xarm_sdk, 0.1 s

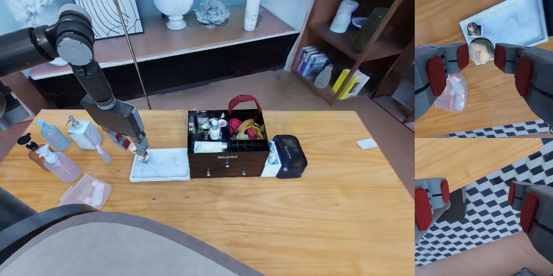R 334 -437 281, -2 -2 -100, -5 -100 2, 104. L 328 471 188, 10 12 -99, 9 -99 -11, 40. Base. Head 27 52. Camera 73 36 790, 55 28 -79, 45 -90 -1
right.set_servo_cartesian([334.1, -437.1, 280.9, 179.1, 1.1, -2.7])
right.set_gripper_position(833)
left.set_servo_cartesian([327.7, 471.2, 187.9, -173.7, -6.3, 4.5])
left.set_gripper_position(321)
base.move(0.0, 0.0, 0.0)
head.move(26.6, 51.6)

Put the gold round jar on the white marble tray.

right.set_servo_cartesian([334.1, -437.0, 280.9, 179.1, 1.0, -2.6])
right.set_gripper_position(846)
left.set_servo_cartesian([327.8, 471.7, 178.9, -173.7, -6.3, 4.5])
left.set_gripper_position(318)
